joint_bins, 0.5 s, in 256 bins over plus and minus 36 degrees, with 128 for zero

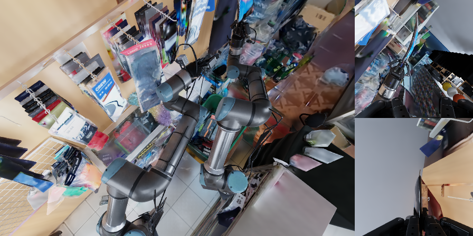R joints 49 -49 74 -100 83 -220, 714 -703 566, 28 -8 96, 95 18 -26, 9. L joints 35 -51 54 -180 -111 -222, 562 -421 566, 25 -97 -6, -69 -22 69, 51. Camera 139 -9 1252, 31 -16 -94, -47 -88 0

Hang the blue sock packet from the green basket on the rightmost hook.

135 145 112 124 141 124 0 128 128 128 128 128 128 145
